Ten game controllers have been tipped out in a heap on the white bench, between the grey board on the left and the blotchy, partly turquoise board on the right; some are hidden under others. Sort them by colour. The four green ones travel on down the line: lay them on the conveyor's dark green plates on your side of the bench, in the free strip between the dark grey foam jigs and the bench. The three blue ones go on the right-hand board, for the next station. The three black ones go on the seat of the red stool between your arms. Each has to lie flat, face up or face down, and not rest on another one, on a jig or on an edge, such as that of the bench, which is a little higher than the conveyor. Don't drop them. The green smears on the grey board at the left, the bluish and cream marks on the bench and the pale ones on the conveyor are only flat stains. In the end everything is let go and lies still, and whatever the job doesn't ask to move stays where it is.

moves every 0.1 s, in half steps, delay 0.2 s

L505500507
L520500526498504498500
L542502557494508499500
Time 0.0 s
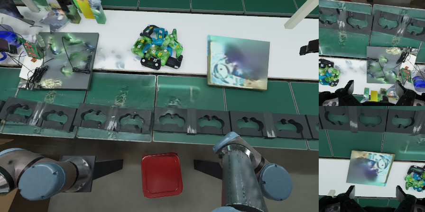C571 R615587323500587549400499503088 L384586324501588547400501500087

L569508596492514497500
L599516634487520496500
L630532670485524494500
L656554701483528492500
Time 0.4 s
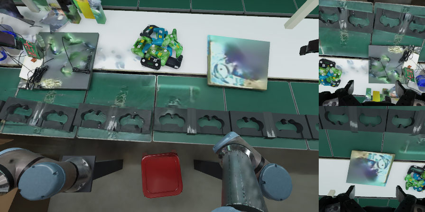C571 R615587323500587549400499503088 L387587328503589546400502502087

L629550662485522494500
L647572678483526492500
L665600692483528492500
L634586656485522494500
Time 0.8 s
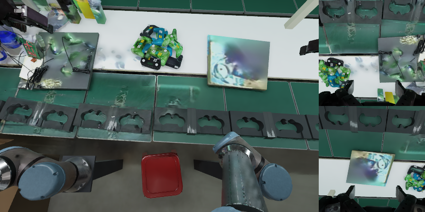C571 R615587323500587549400499503088 L404592351510592539401505513087

L656618673483526492500
L673652681483528490500
L640628643485522492500
L657662651485524492500
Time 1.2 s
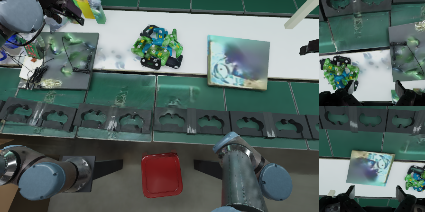C571 R615587323500587549400499503088 L422603371516594531403509523087

L615624608489518493500
L632656616487520494500
L645686618485522492500
L617656593487518494500
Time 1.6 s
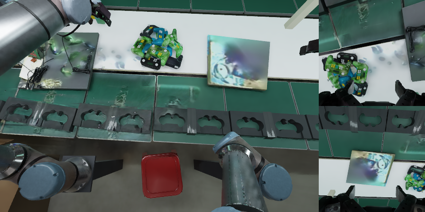C571 R615587323500587549400499503088 L439620389522595523406514531087

L625678590487520492500
L622684581487520492500
L617688573487520492500
L605674561489516493500
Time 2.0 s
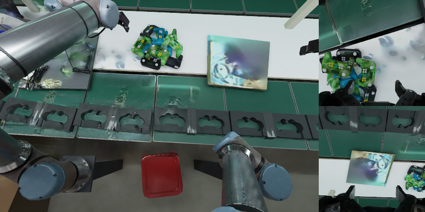C571 R615587323500587549400499503088 L454640401526595516409519538087

L580638544491512495500
L552594527494508497500
L532556514496506499500
L517530508
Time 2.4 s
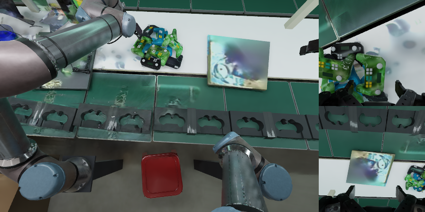C571 R615587323500587549400499503088 L466660409529595509413523543087

L508516503
L506508501
L504504501
hold
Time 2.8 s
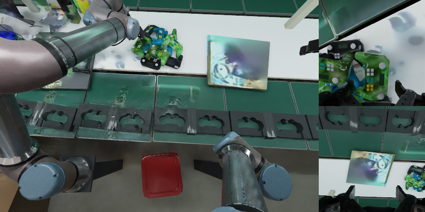C571 R615587323500587549400499503088 L469665410530595507413524544087

hold
hold
hold
hold
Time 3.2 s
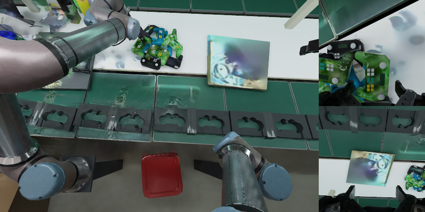C571 R615587323500587549400499503088 L470665410530595507414524544087

L500512500
L502524500500498500500
L504536499
L504544499
L504548499500496500500
L504540499
L506542501
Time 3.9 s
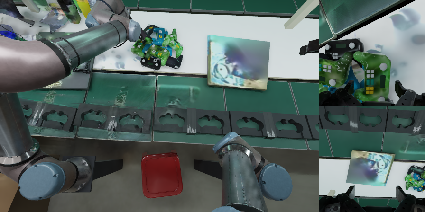C571 R615587323500587549400499503088 L470669410530595507413524544087

L508542501
L510544501
L510540501
L506530501
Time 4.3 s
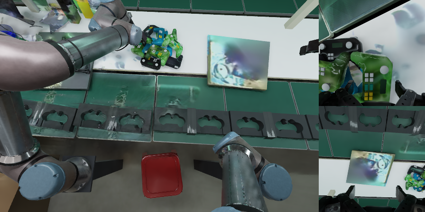C571 R615587323500587549400499503088 L471673411530595508413524543087

L504520499
L500512500
L500508500
L498504500500500500460
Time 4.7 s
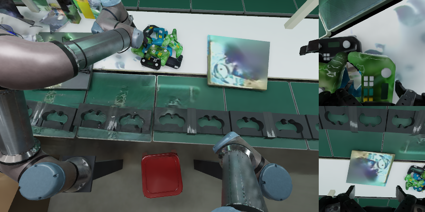C571 R615587323500587549400499503088 L472677411530595508413524543087

L498504500500500500460
L498502500500500500460
hold
L498500500500500500460
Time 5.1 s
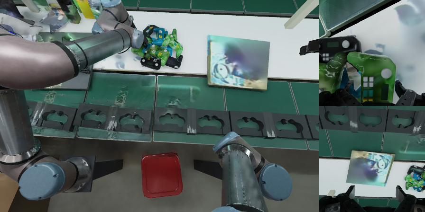C571 R615587323500587549400499503088 L472678411530595508413524543087

L498500500500500500460
L500500498500500500460
L500500498500500500460
hold
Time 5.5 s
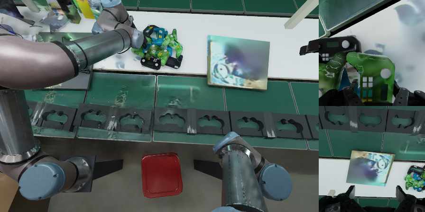C571 R615587323500587549400499503088 L472678411530595508413524543072

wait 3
L500488498
L500476498
L500464498
L500456500
L503446504
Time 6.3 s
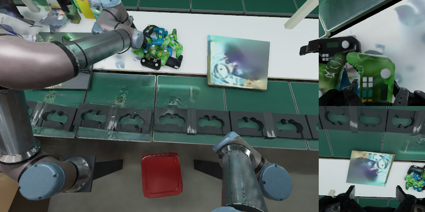C571 R615587323500587549400499503088 L472678410530595507413524543072

L503444504
L503442504
L503444504
L503454504
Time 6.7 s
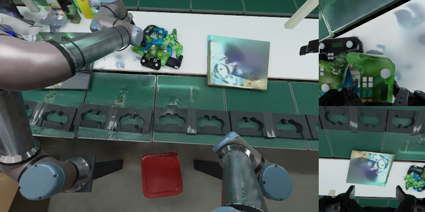C571 R615587323500587549400499503088 L472673410530595507413524543072

L501466504
L500476502
L500482502
L500486502
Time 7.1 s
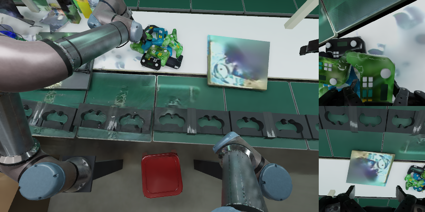C571 R615587323500587549400499503088 L472669410530595507413524543072

L501488504
L503490504
L502492502
L502496502
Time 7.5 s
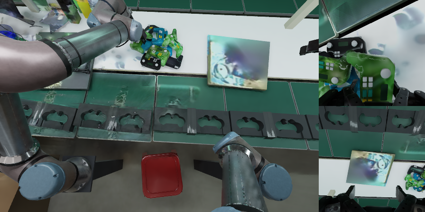C571 R615587323500587549400499503088 L472667411530595507413524543072

hold
hold
hold
hold
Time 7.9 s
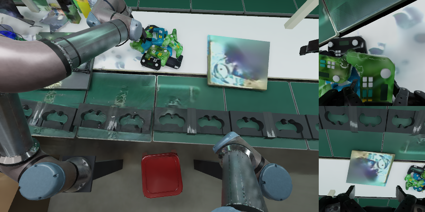C571 R615587323500587549400499503088 L472666411530595508413524543072

L495502493
L483500476498496502490
L465496450496490503490
L441492419497484504490
L418490386495480507490
L396492352495476509490
L376496325495472509490
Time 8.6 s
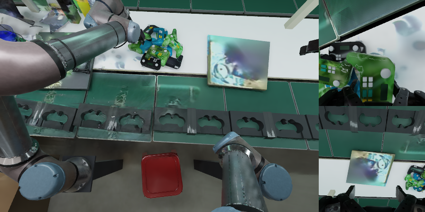C571 R615587323500587549400499503088 L469666406529595508411524540072

L358504301495468509490
L348514284495466511490
L380516328497474508490
L380524324497474508490
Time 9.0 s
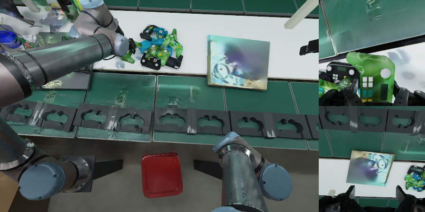C571 R615587323500587549400499503088 L455665386525596509407521529072

L380530324497474506490
L377536319497474506490
L380540322497474506490
L395538345497478506490
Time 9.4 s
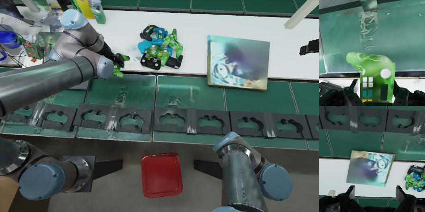C571 R615587323500587549400499503088 L440667365521597510403519518072

L419532380499484506490
L445524421499490504490
L468516454498494502490
L483510476
